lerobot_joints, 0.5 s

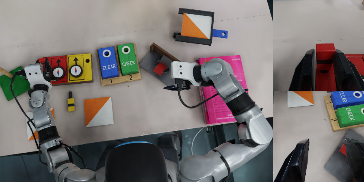R joints -62 -78 48 -2 52 21 63, 286 -114 142, 11 75 -65, 99 -12 3, 47. L joints -28 33 12 24 -23 17 -12, 422 297 63, 97 1 -24, 1 -100 0, 22. Camera 81 0 921, 22 -2 -97, -10 -100 0
{"right_j1.pos": -62.4, "right_j2.pos": -78.4, "right_j3.pos": 48.1, "right_j4.pos": -2.1, "right_j5.pos": 51.8, "right_j6.pos": 20.8, "right_j7.pos": 62.7, "right_grip.pos": 56, "left_j1.pos": -28.2, "left_j2.pos": 32.8, "left_j3.pos": 12.4, "left_j4.pos": 23.6, "left_j5.pos": -23.2, "left_j6.pos": 17.2, "left_j7.pos": -12.3, "left_grip.pos": 26}

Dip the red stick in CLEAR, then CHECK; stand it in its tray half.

{"right_j1.pos": -62.4, "right_j2.pos": -78.4, "right_j3.pos": 48.1, "right_j4.pos": -2.1, "right_j5.pos": 51.8, "right_j6.pos": 20.8, "right_j7.pos": 62.7, "right_grip.pos": 57, "left_j1.pos": -28.2, "left_j2.pos": 32.4, "left_j3.pos": 12.0, "left_j4.pos": 23.6, "left_j5.pos": -23.1, "left_j6.pos": 17.6, "left_j7.pos": -11.9, "left_grip.pos": 14}
